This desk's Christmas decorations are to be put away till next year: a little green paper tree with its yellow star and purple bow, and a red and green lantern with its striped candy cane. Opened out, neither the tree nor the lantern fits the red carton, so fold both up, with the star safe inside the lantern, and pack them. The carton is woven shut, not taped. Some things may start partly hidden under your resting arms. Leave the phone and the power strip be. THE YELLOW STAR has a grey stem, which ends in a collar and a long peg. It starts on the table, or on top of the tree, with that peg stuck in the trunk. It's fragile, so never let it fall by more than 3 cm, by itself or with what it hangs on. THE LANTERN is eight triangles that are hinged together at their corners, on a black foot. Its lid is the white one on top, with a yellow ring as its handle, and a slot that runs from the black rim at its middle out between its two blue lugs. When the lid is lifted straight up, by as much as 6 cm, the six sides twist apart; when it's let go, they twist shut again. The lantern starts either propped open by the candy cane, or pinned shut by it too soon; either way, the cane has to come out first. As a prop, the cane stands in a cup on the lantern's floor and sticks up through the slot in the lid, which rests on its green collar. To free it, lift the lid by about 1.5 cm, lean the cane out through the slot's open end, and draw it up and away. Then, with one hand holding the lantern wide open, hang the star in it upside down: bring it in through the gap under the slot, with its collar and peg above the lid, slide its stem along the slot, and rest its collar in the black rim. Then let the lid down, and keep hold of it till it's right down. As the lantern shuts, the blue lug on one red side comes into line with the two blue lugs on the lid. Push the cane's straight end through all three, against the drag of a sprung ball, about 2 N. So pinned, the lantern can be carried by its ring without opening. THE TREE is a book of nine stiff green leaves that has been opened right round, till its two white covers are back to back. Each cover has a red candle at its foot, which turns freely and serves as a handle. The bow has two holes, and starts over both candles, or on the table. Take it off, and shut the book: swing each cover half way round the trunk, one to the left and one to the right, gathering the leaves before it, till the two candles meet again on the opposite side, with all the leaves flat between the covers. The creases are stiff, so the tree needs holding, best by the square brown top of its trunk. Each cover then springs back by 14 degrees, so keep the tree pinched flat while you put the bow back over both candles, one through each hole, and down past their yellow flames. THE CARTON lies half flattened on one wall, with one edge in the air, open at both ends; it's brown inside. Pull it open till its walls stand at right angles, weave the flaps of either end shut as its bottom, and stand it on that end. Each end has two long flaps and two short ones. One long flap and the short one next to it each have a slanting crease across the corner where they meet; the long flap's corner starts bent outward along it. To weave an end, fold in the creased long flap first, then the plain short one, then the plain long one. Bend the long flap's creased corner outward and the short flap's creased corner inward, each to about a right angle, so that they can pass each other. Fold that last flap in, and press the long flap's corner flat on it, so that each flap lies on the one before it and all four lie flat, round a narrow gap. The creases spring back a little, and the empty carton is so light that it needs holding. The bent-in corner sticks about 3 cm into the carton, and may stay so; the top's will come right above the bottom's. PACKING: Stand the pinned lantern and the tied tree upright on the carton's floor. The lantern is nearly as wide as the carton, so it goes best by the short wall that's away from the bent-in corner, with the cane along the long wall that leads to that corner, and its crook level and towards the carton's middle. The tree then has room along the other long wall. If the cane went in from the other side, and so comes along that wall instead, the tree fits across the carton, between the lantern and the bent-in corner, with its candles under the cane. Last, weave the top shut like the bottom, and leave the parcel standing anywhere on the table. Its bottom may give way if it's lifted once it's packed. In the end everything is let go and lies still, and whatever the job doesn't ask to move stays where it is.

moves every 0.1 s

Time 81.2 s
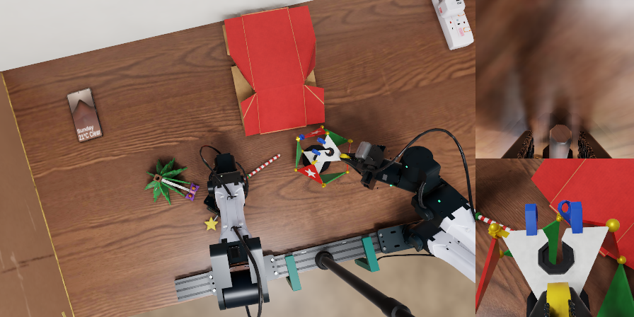C582 R569718282423551538544499590010 L487759242483593469585499448025

L505500509
L505500509
L505500508
L505500508
L505500508
L505500508
L505500508
L507499510
L508499513
L510499516503499499500
